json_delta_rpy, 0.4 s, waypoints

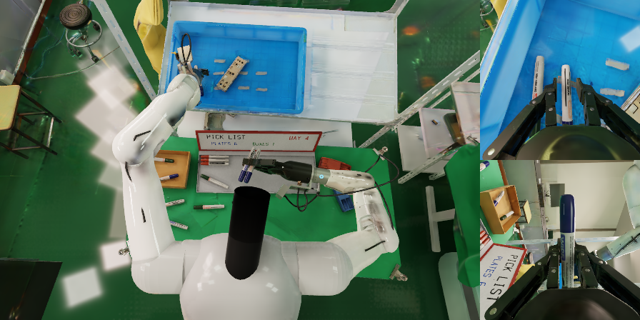R 346 -19 325, 17 98 0, -1 0 100, 16. L 747 189 319, 71 5 -70, 20 -97 13, 32. Camera 32 10 1247, 33 -1 -94, 1 -100 1

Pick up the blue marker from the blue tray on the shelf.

{"right": {"position": {"x": 0.0, "y": 0.1, "z": 0.3}, "rotation": {"roll": 0.0, "pitch": 0.4, "yaw": 0.4}, "grip": 0.00}, "left": {"position": {"x": 2.7, "y": -1.4, "z": -13.1}, "rotation": {"roll": 0.5, "pitch": 0.0, "yaw": -0.1}, "grip": 0.32}}
